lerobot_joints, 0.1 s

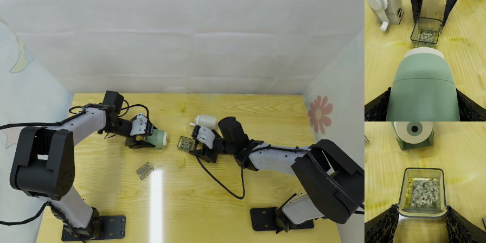R joints 34 96 32 20 -30 -21, 258 -36 24, 24 75 -61, 94 -34 -6, 54. L joints -11 108 60 -38 54 85, 290 113 48, -12 -80 -59, -99 15 0, 63. Camera 7 22 807, 41 -2 -91, -5 -100 0
{"right_j1.pos": 34.2, "right_j2.pos": 96.2, "right_j3.pos": 31.8, "right_j4.pos": 20.2, "right_j5.pos": -30.2, "right_j6.pos": -21.5, "right_grip.pos": 57, "left_j1.pos": -10.6, "left_j2.pos": 108.3, "left_j3.pos": 60.3, "left_j4.pos": -37.8, "left_j5.pos": 53.6, "left_j6.pos": 84.7, "left_grip.pos": 67}

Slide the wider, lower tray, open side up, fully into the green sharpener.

{"right_j1.pos": 35.9, "right_j2.pos": 98.2, "right_j3.pos": 33.8, "right_j4.pos": 27.3, "right_j5.pos": -30.8, "right_j6.pos": -19.1, "right_grip.pos": 14, "left_j1.pos": -10.6, "left_j2.pos": 108.7, "left_j3.pos": 60.1, "left_j4.pos": -37.2, "left_j5.pos": 53.5, "left_j6.pos": 84.7, "left_grip.pos": 23}
